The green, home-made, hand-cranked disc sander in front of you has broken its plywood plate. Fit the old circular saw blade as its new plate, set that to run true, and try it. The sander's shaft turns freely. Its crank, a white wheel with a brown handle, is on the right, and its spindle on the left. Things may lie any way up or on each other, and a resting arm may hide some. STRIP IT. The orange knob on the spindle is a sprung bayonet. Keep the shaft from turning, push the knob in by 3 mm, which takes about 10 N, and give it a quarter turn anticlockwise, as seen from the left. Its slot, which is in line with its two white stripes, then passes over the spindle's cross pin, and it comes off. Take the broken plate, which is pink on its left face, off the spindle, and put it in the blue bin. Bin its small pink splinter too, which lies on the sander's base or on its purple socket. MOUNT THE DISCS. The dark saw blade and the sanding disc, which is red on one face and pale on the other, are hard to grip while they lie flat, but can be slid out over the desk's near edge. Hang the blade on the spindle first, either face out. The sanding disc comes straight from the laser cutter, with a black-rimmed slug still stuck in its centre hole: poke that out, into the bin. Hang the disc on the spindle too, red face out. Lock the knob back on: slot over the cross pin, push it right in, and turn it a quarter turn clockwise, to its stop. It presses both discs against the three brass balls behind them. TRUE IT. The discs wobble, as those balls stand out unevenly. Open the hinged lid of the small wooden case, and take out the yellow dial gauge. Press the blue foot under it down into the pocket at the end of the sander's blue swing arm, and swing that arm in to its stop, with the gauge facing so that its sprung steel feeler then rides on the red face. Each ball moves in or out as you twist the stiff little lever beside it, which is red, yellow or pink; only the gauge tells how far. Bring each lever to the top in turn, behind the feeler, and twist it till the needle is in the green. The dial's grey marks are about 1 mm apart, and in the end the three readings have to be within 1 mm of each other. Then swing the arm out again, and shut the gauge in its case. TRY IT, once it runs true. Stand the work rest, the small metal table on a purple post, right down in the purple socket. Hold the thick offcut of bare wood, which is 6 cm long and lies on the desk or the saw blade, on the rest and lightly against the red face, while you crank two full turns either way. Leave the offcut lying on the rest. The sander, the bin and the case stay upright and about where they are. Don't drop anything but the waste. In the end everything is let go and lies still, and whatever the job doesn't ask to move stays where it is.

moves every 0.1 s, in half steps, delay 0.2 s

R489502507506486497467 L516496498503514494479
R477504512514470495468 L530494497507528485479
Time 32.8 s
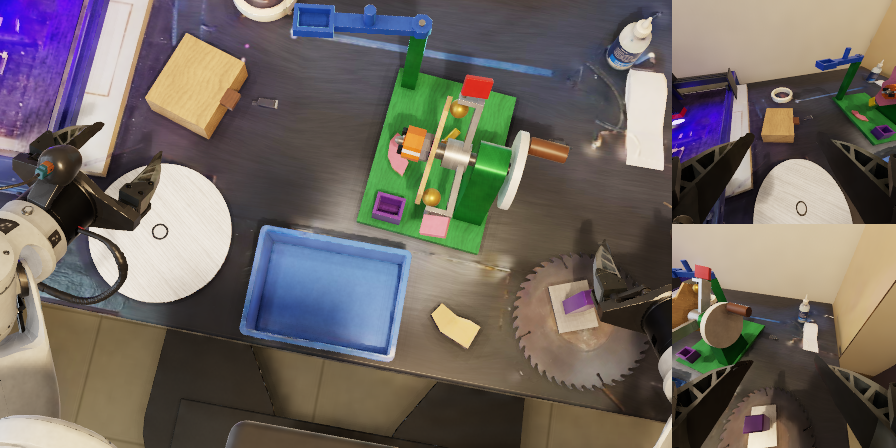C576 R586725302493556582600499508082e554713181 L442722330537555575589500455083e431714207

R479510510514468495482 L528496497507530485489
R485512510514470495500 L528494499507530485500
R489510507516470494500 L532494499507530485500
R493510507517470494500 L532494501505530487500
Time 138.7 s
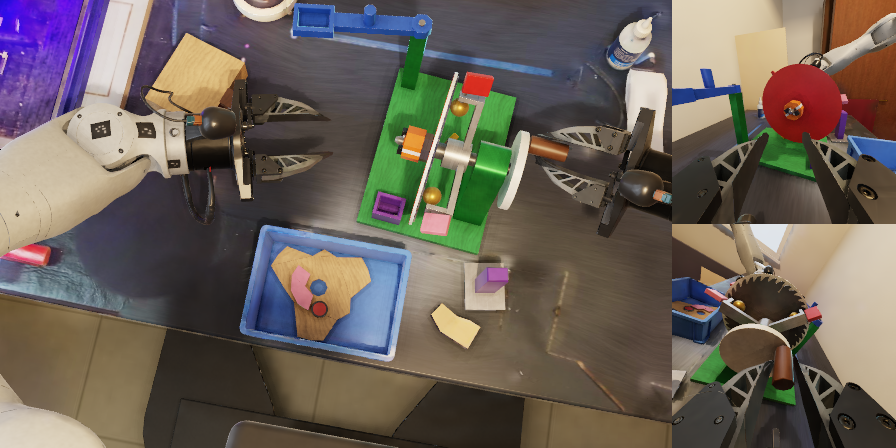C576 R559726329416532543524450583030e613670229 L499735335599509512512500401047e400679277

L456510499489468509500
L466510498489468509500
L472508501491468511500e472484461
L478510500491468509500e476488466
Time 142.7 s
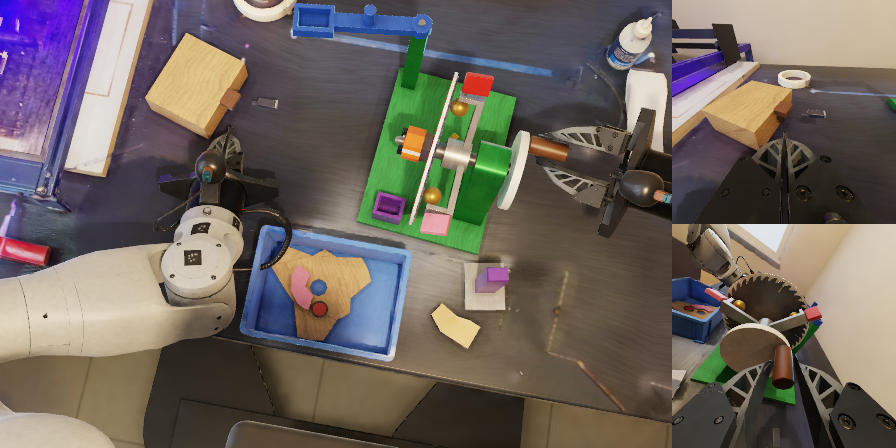C576 R560726329416532543524450583030e612672228 L465760346503547588600500496000e398689267

L502502538
L501482528496498500500
L498464518494496501500e494492499
L492440517492492499500e486484497
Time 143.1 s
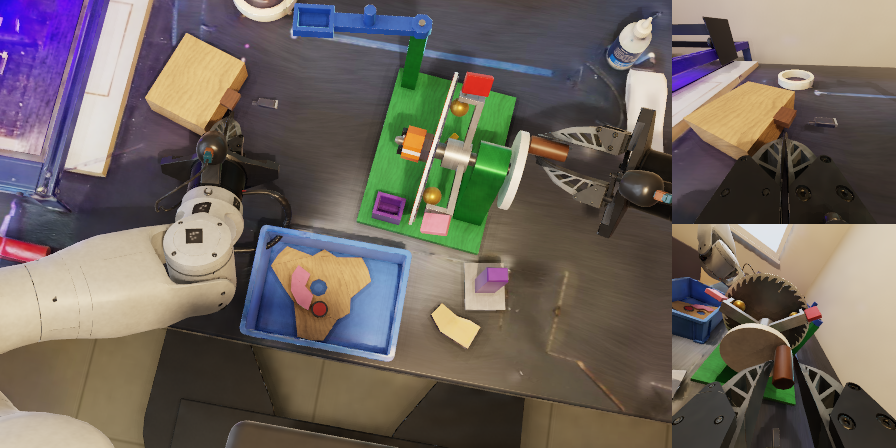C576 R560726329416532543524450583030e612672228 L465762353503548587600500496000e400689268

L483436512484488500500
L478430520484490498500
L471428527488490497500
L457436531488488499500
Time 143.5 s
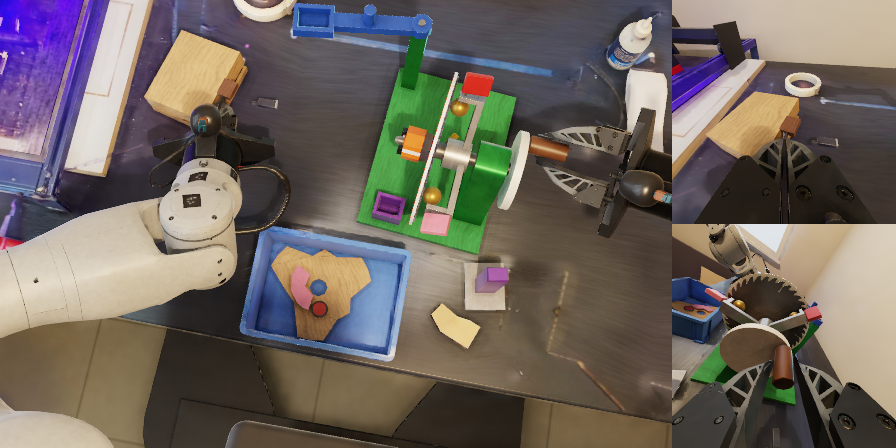C576 R560726329416532543524450583030e612672228 L463752355498558582600500502000e398686269

L457444531486490499500
L449452535486490499500
L446458538488490497500
L438470539488488497500e492486497
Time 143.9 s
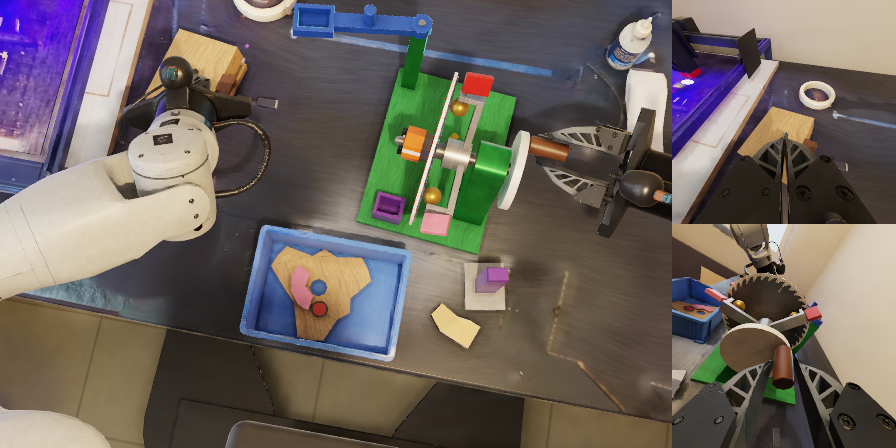C576 R560726329416532543524450583030e612672228 L454742359493568573600500510000e394679270

L438480539486488497500e496492498
L437498535484488498500
L438502539486488497500
L457504527487490495500
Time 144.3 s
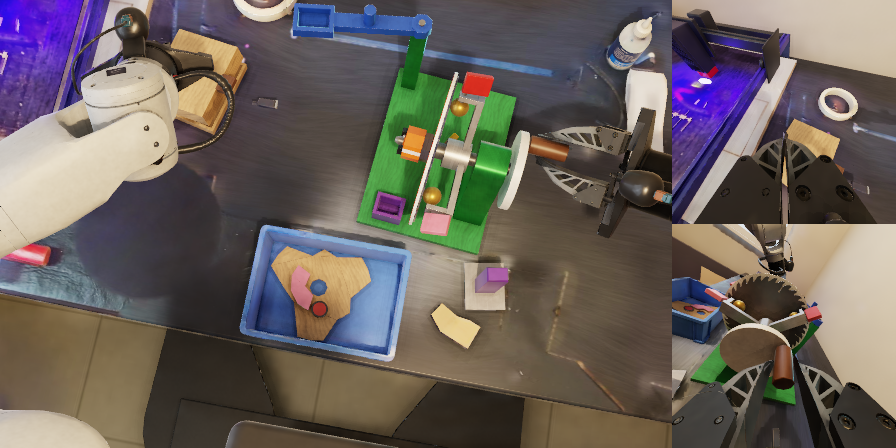C576 R560726329416532543524450583030e612672228 L442737366489576564598500517000e393676271

L479504514487492495500
L521502488483494496500
L549496469481496496500
L551494473487500495500
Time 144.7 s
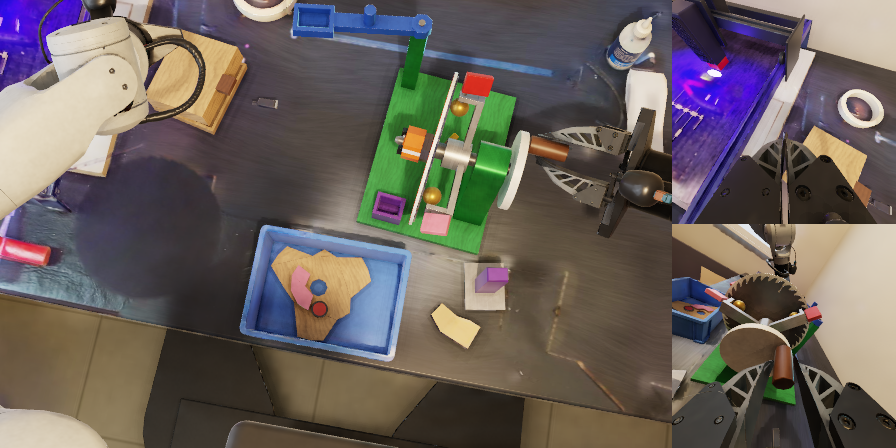C576 R560726329416532543524450583030e612672228 L435739369486583554597500525000e394675273

L544496475485500493500
L541500472479498492500
L540498478481498492500
L523498492490498497500
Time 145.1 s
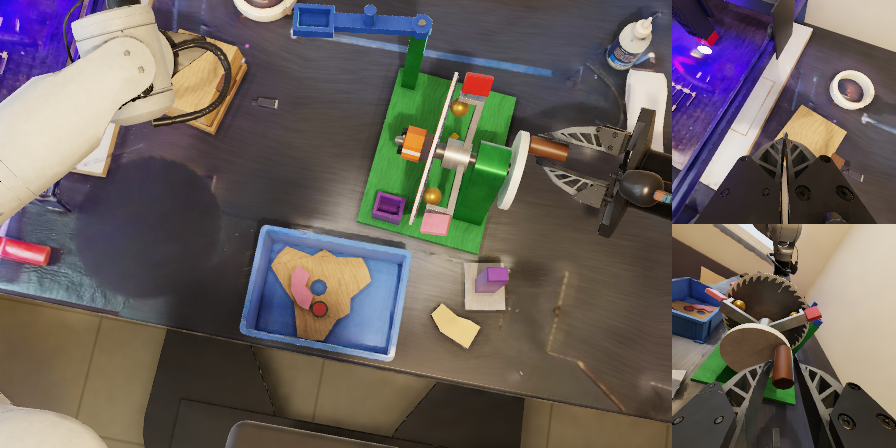C576 R560726329416532543524450583030e612672228 L444739362488590542596500526000e398676276

L517498494492498497500
L521500488490500497500
L521500488490500497500e506482517
L517500492492500497500e504476518
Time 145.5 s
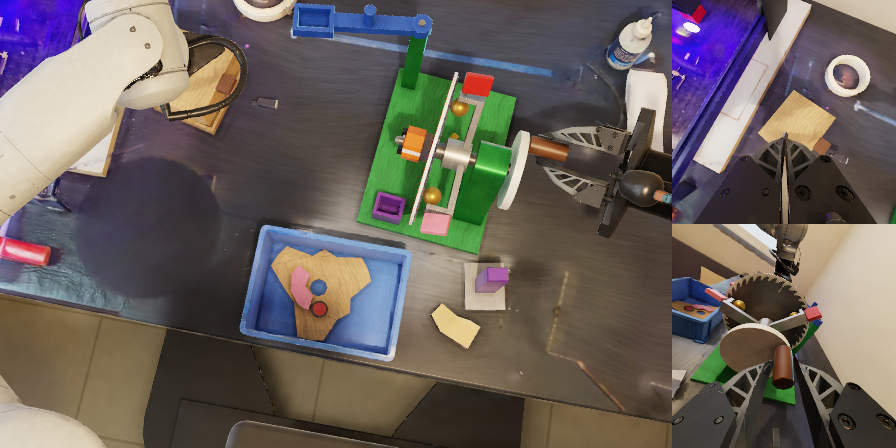C576 R560726329416532543524450583030e612672228 L449740358490594532596500528000e401677279

L508496499496498498500
L508496497496498498500
L509500493
L510500495496500498500e501478512
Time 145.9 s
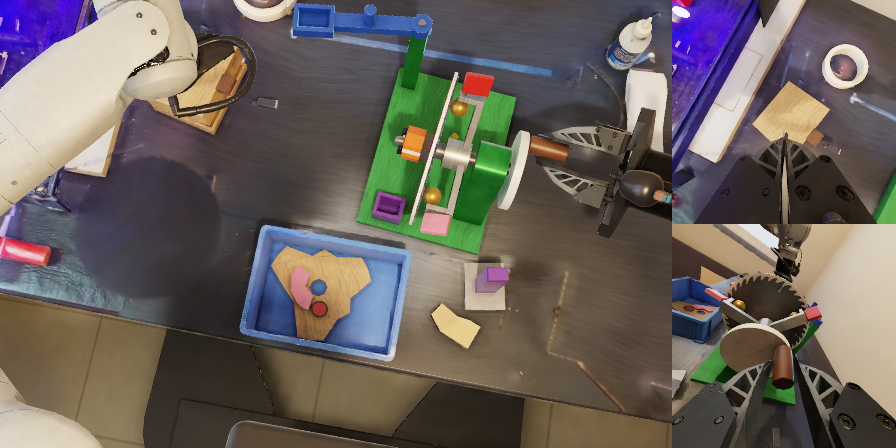C576 R560726329416532543524450583030e612672228 L452740356492596527596500529000e402674282

L509502493494500499500e501472514
L502496502
L502496502
hold
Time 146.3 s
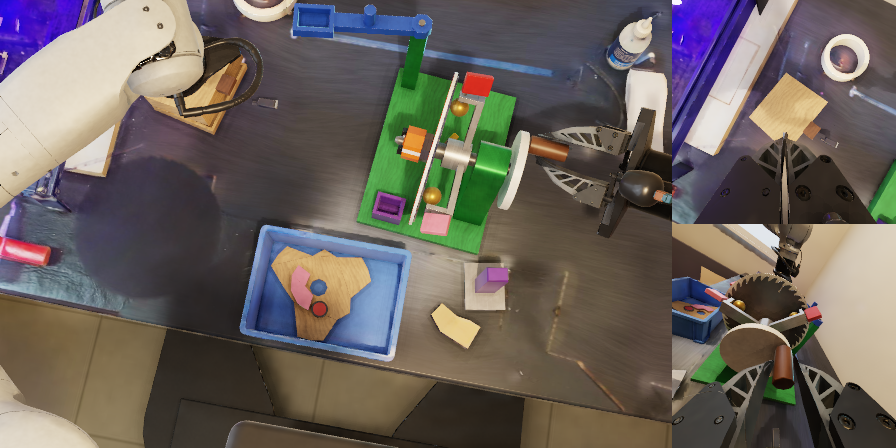C576 R560726329416532543524450583030e612672228 L453740355493597523596500529000e402672284

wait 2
L491480509495488511540
L482460518490478519540
L487452533494474519532
L480452542498472520513
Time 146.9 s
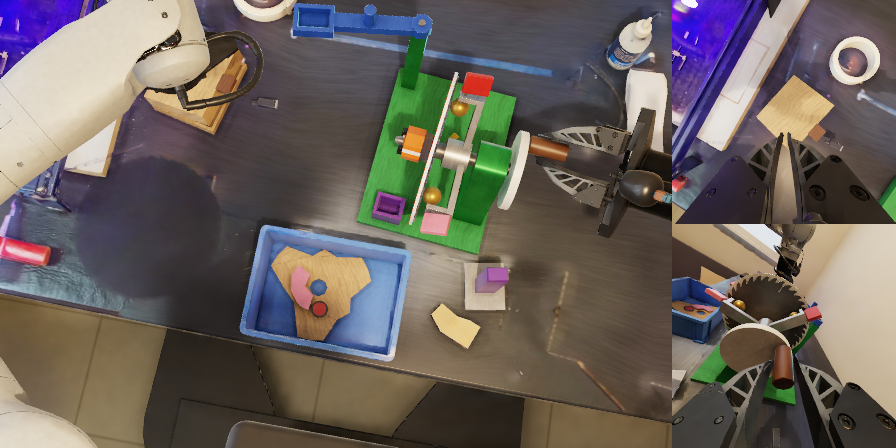C576 R560726329416532543524450583030e612672228 L451738355486597519593506535020e405669286

L477460551502470518500
L480470556505468514500
L489490547507466511500
L494502543509466509500
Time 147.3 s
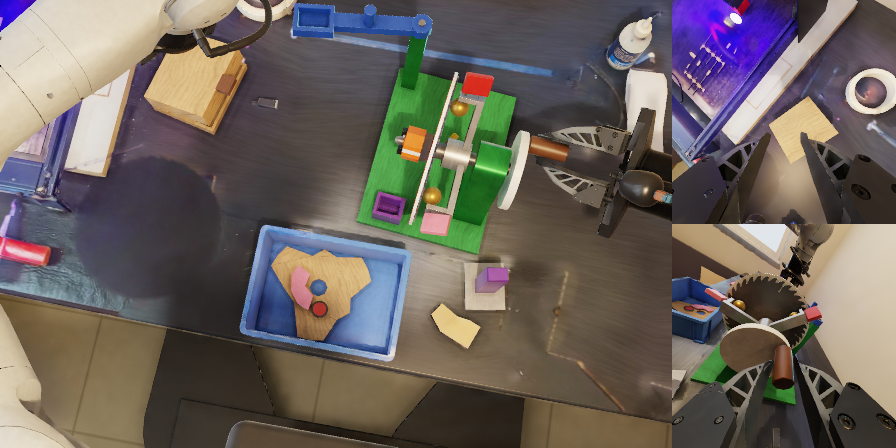C576 R560726329416532543524450583030e612672228 L447732362471595511582518554042e415657296

L507514529511468509500
L514524519515470509500
L530536499517474510500
L537540486519474510500e537508508
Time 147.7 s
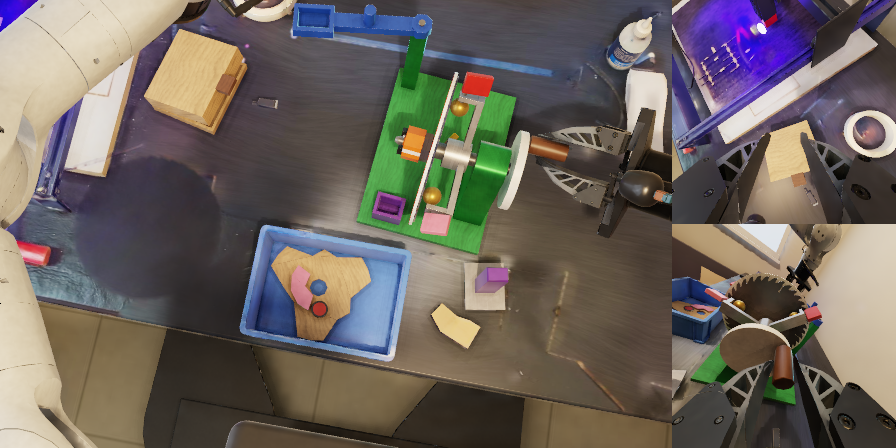C576 R560726329416532543524450583030e612672228 L447732370463592511564517575042e426656301

L547542471519482510500e533502509
L549534467521486512500
L543528469515492510500
L537530468511494509500
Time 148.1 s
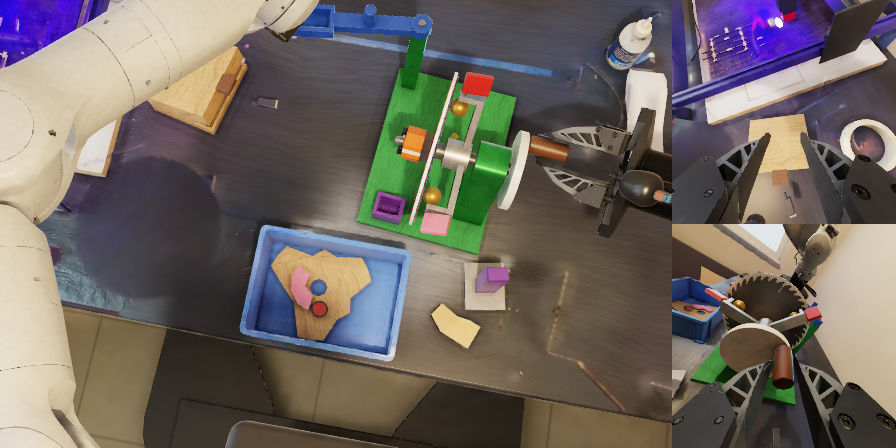C576 R560726329416532543524450583030e612672228 L454740367454587516547509588042e433658302

L529528471511494507500
L527524473509498505500e531490505
L522520480507498505500e533484507
L517506492507498507500
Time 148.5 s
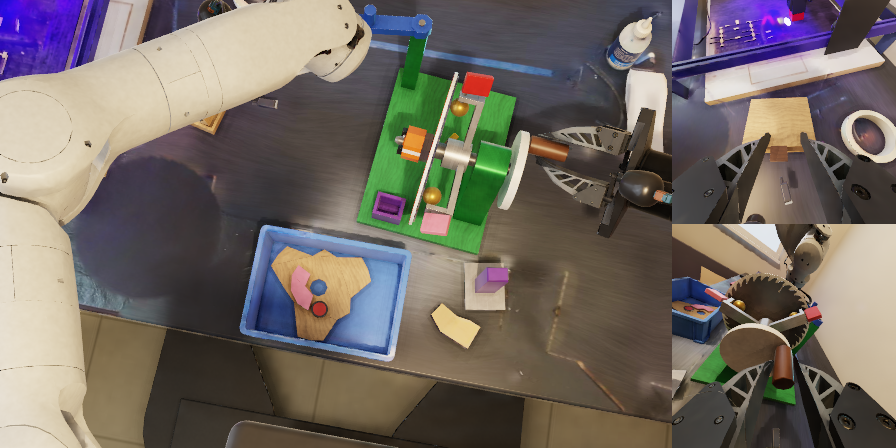C576 R560726329416532543524450583030e612672228 L461746360448583521541503591042e438660303

L512504495
L504510498
L500514500
L500516500
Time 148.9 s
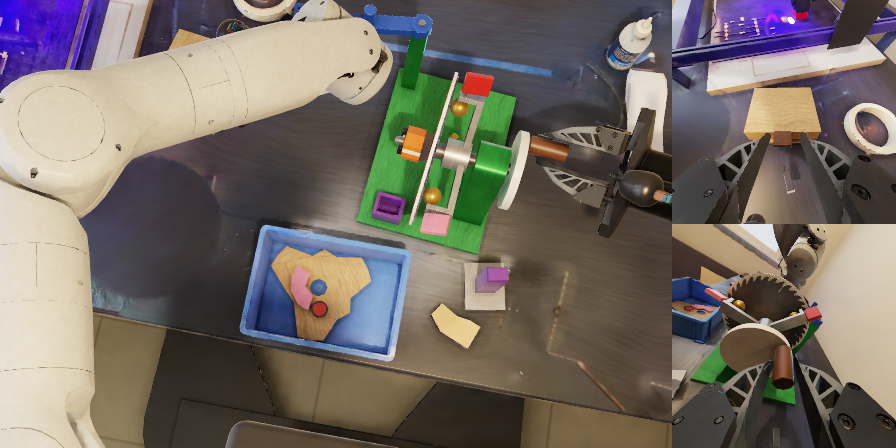C576 R560726329416532543524450583030e612672228 L465748358445580523540501592043e443659304

L500514500
L500512500e508498501
L502512500e508498501
L500506504
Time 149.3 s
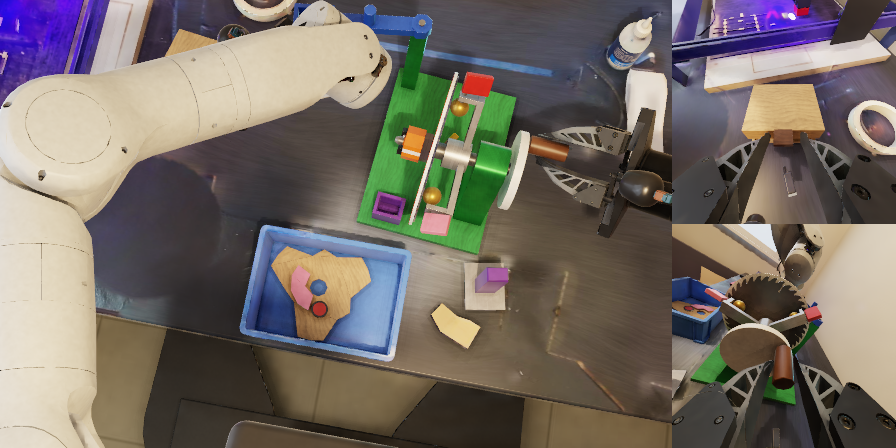C576 R560726329416532543524450583030e612672228 L464751358445581523539501592043e444660304

L500506502
L500504500
hold
hold
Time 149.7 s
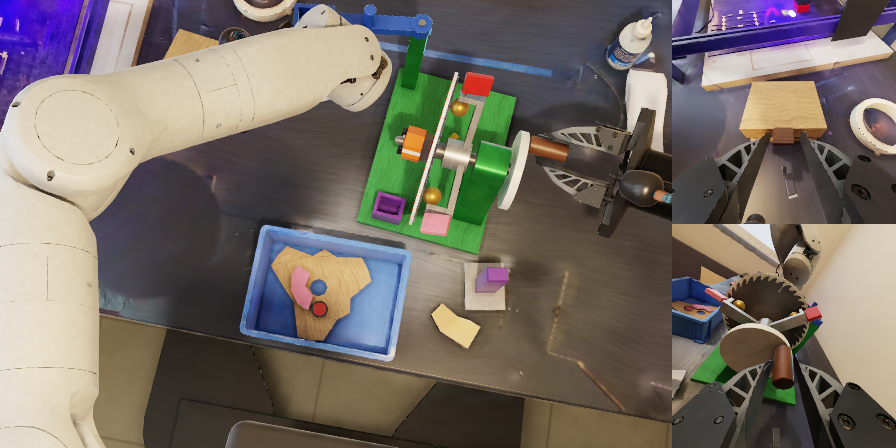C576 R560726329416532543524450583030e612672228 L465752358445580523540501592043e445661304

hold
L500502500504500500460
L498502498504500502460
L498502496500500502472
L498500498500500500477
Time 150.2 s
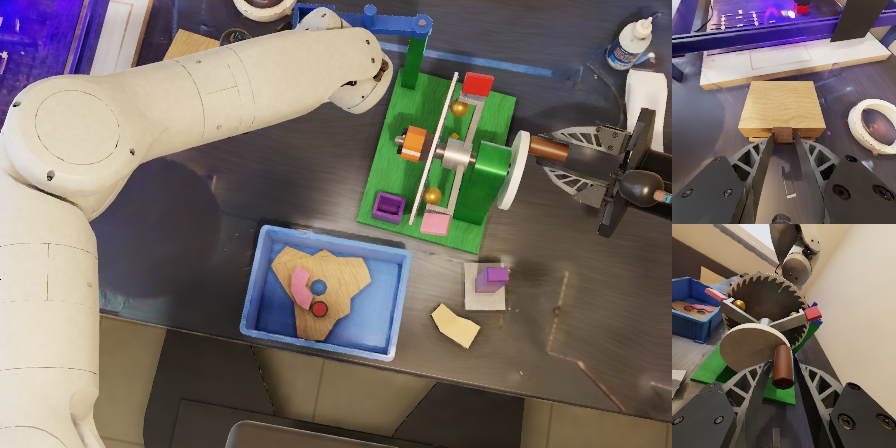C576 R560726329416532543524450583030e612672228 L465752358445580524539499592026e444661304

L494490501495500488476
L488478503490500477477
L483470508489498471490
L481468510487498467490
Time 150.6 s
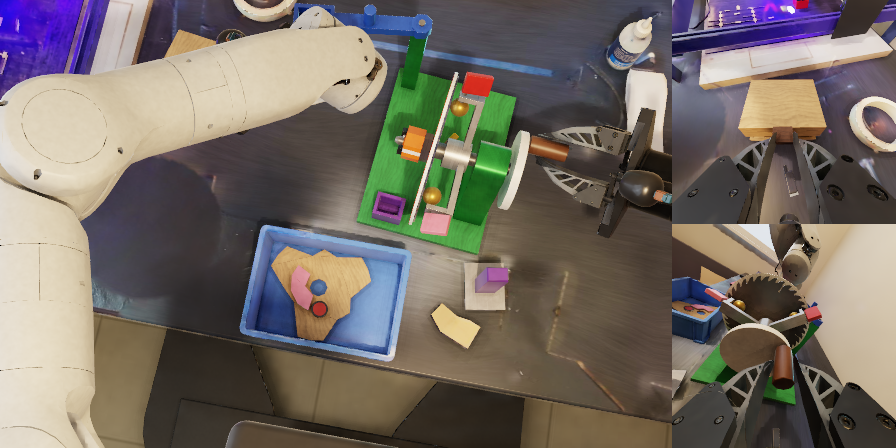C576 R560726329416532543524450583030e612672228 L464751358449583523541500591024e441660303

L477470510487498467490
L475470513489496467490e429512475
L475472513489498467490e435522475
L473480509487496467490
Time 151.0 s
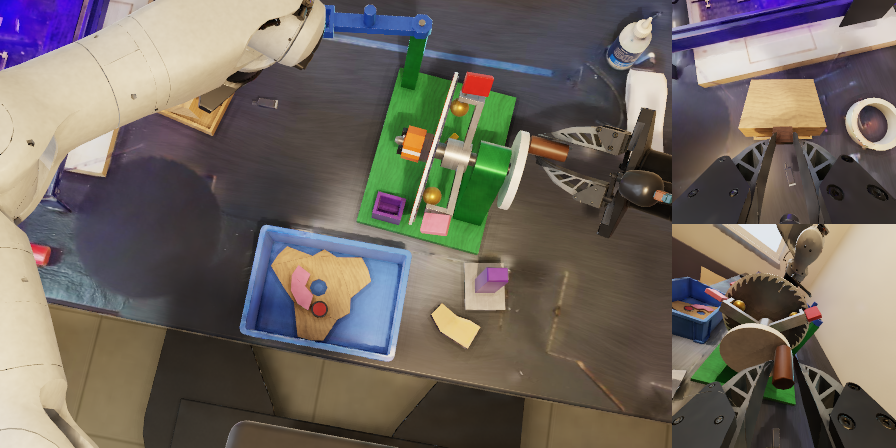C576 R560726329416532543524450583030e612672228 L461746359470594514541500591024e426657301

L471482509485496467490
L471478513487498467490
L471482515489496471490e476530480
L473486513491496475490e486538485
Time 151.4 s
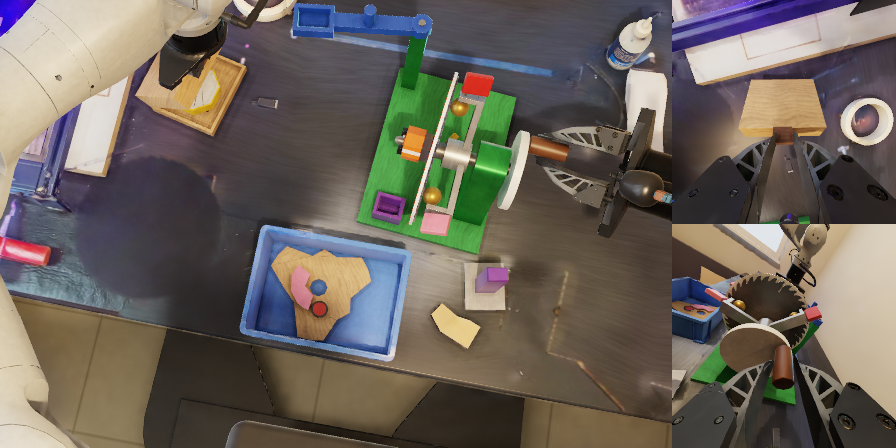C576 R560726329416532543524450583030e612672228 L457741361494600503541500591024e417660297

L482496504490496477490
L488498501495498488490
L490494505497498492490
L492494505495500490490e506524497
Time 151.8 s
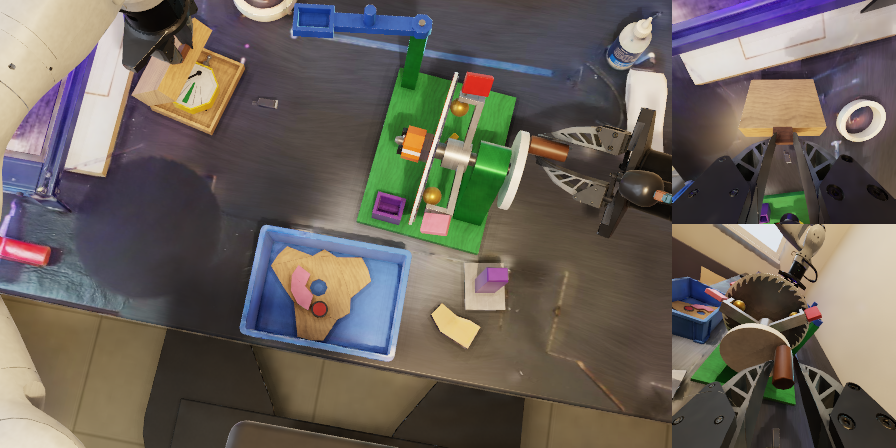C576 R560726329416532543524450583030e612672228 L452739363510599496539500592024e414665294

L490494505495498488490e508528497
L498500502495498486490
L494498503495500488490
L492494505497500490490
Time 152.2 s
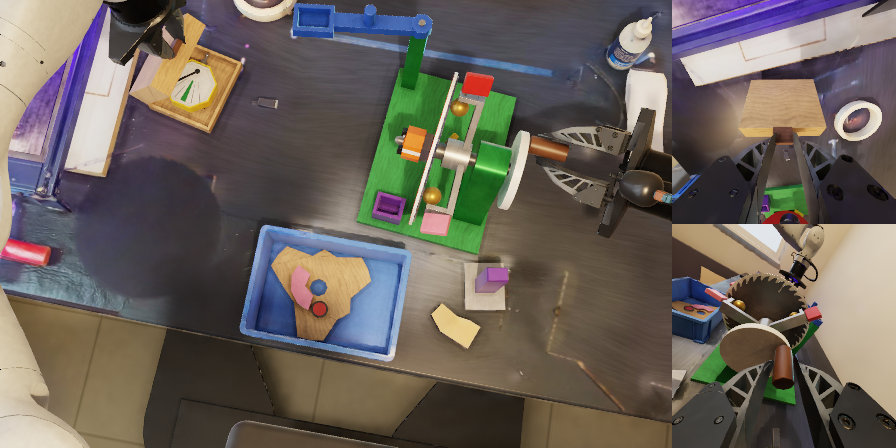C576 R560726329416532543524450583030e612672228 L450738364517598493539500592024e415667294

L496496502497500492490
hold
hold
hold
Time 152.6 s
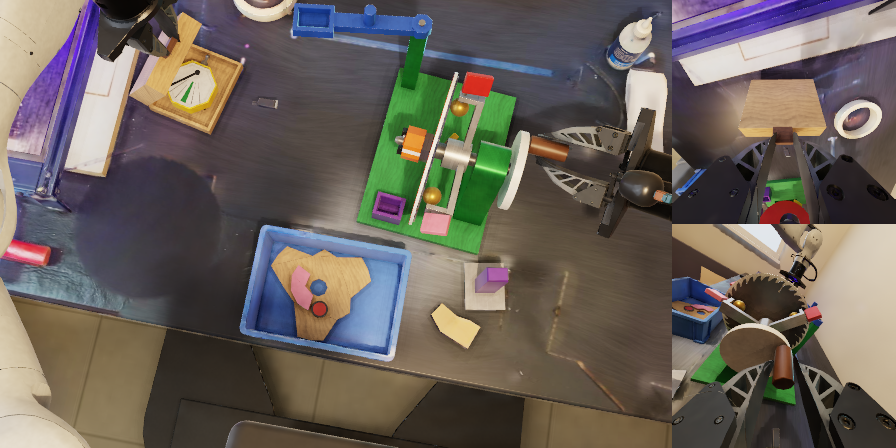C576 R560726329416532543524450583030e612672228 L449738364522597491539500592024e415668294

hold
L502498500500500500517
L500498500500500500517
L509498491505500512513
L518496482511500525500
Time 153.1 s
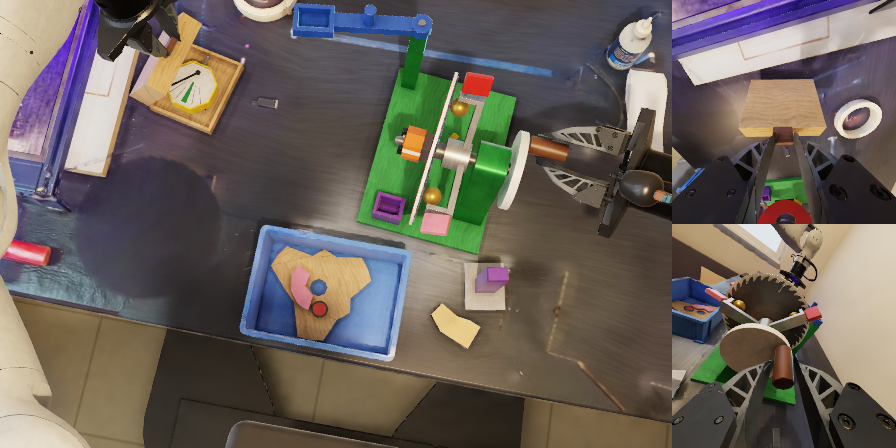C576 R560726329416532543524450583030e612672228 L449738364523597490539500592026e415668294

L511500469511502525500e476514482
L496502462508502521500e472512479
L483504474503500512500
L475502491503500508500
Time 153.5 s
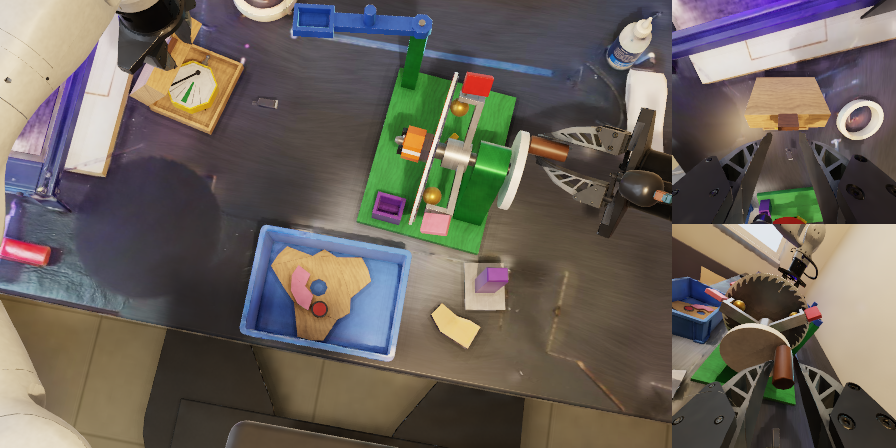C576 R560726329416532543524450583030e612672228 L452737360508600497538500592039e412669292

L462500506503504510500
L457498512505510512500
L450494519508512515500
L446496522508512515500
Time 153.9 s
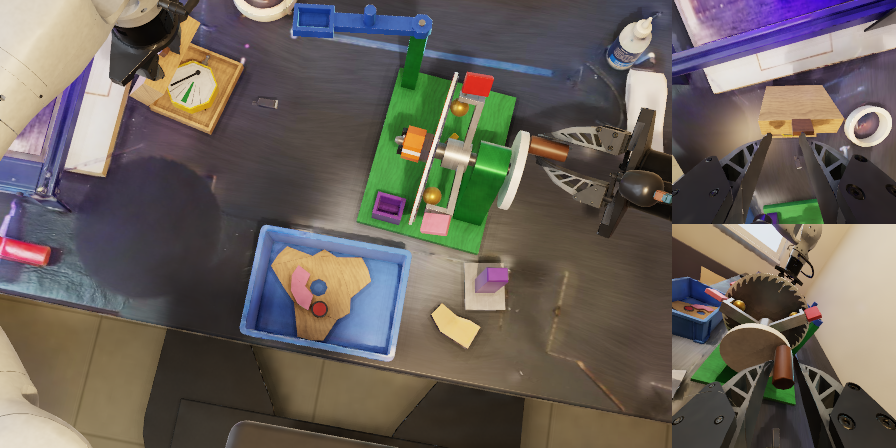C576 R560726329416532543524450583030e612672228 L447737359501600499541500591039e409668290

L450500521508512515500
L448504521510512517500
L455508517507512513500
L463510512507510511500
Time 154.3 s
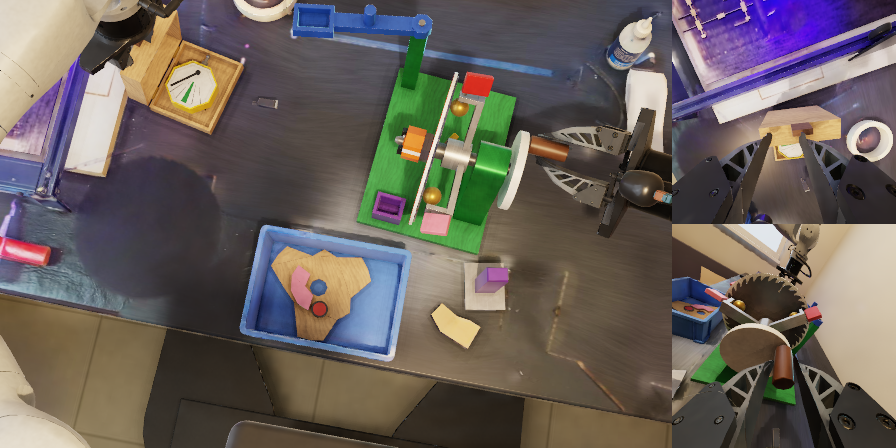C576 R560726329416532543524450583030e612672228 L437737363491599505550500587039e407667290

L471508509507508509500e490482497
L478508504503506508500e492478499
L496498500
L517494494
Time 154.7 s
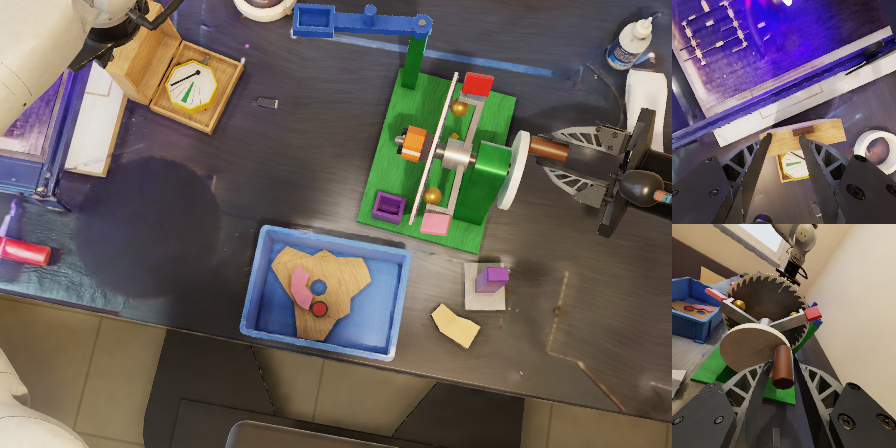C576 R560726329416532543524450583030e612672228 L431739365484598511556500583039e406665289

L541494484500506500500
L552494479502510500500
L548500481502522502500
L536506482500532502500
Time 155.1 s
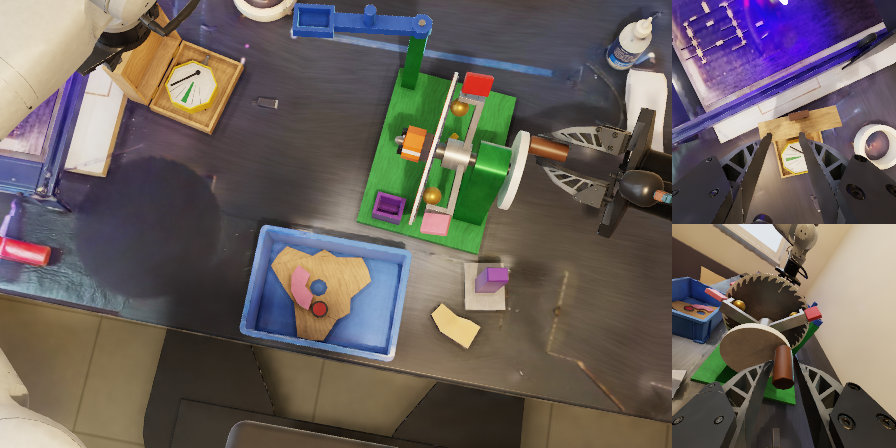C576 R560726329416532543524450583030e612672228 L436738363484598512558500581039e406664289

L532508483502536502500e492486497
L531508485502536502500e490482497
L527502487502532502500
L523502490502526502500
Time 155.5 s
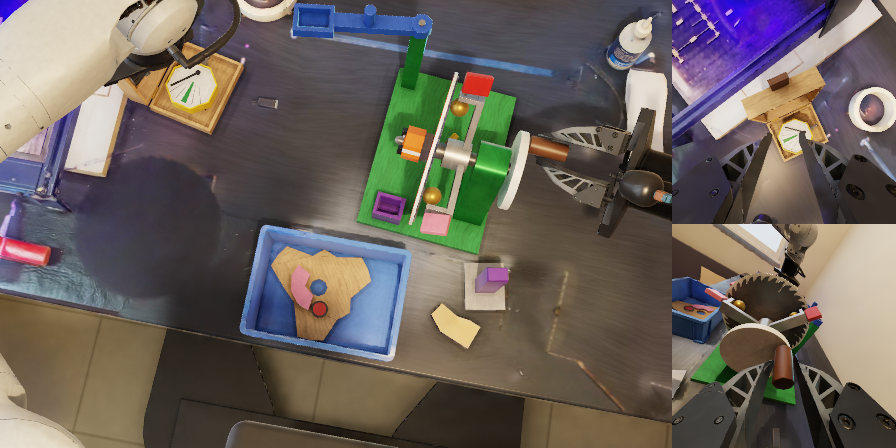C576 R560726329416532543524450583030e612672228 L445739360486598516576500565039e405663289

L517504490502522502500
L510502495500512502500
L506502495500508502500
L510502495500512500500e498484502
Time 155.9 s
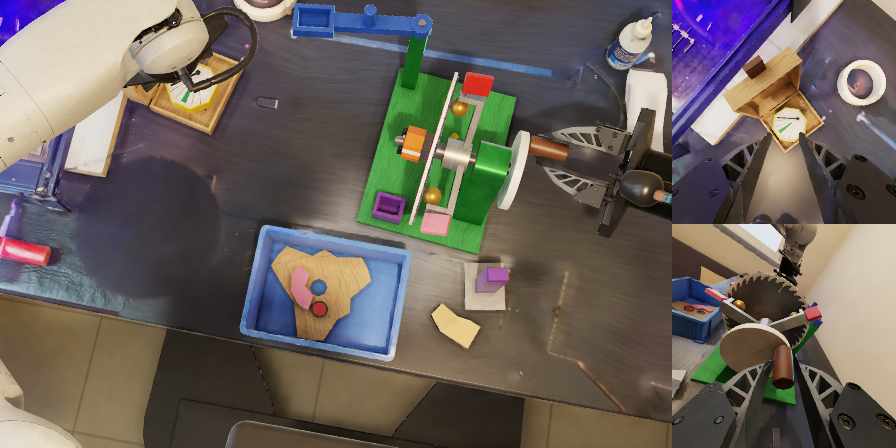C576 R560726329416532543524450583030e612672228 L450740358489597520586500551039e404662288

L510502495502512500500e498482502
L504498500502510502500
L506500497500510502500
L508502497500510502500
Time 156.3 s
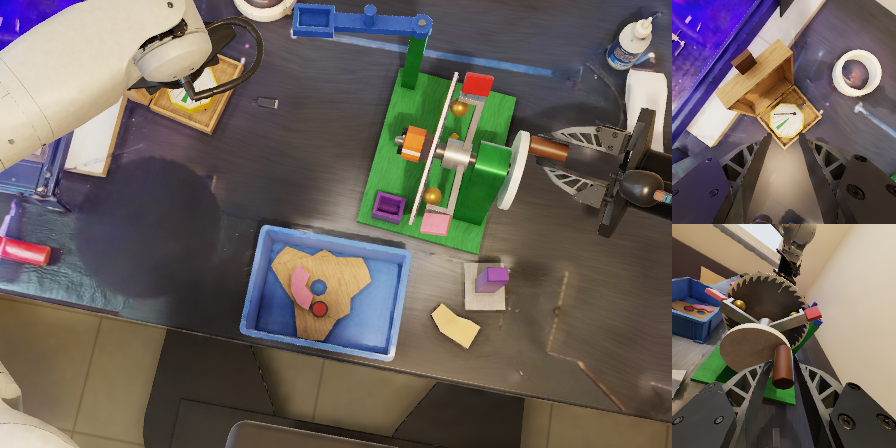C576 R560726329416532543524450583030e612672228 L452740357490597521590500544039e404660288

L510502497502508500500
L506502497
hold
L496502500
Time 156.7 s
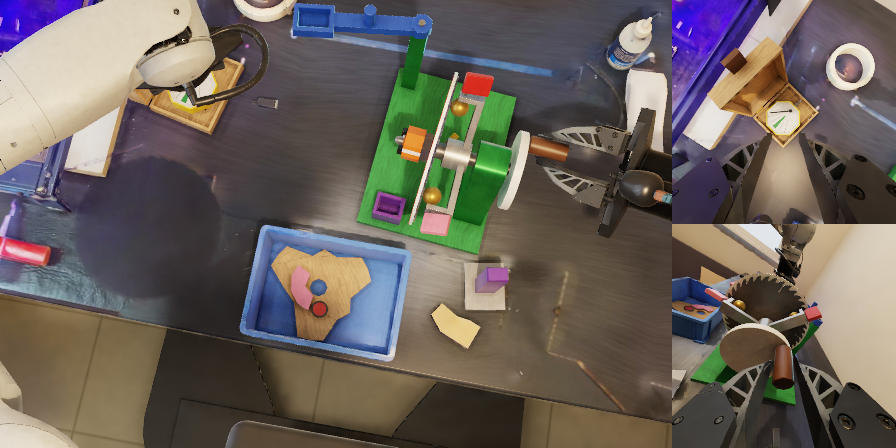C576 R560726329416532543524450583030e612672228 L454740356491597522592500539039e404660289

hold
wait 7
L496520504500502500540
L495540511500502500540
L495552509498500502528
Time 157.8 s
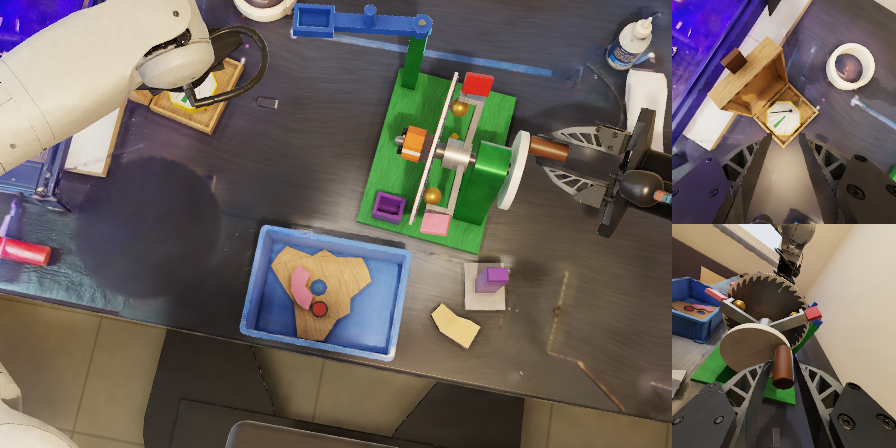C576 R560726329416532543524450583030e612672228 L454741356491597523592500538046e404660289

L497552510498500500509
L497546508
L497538506
L501532506
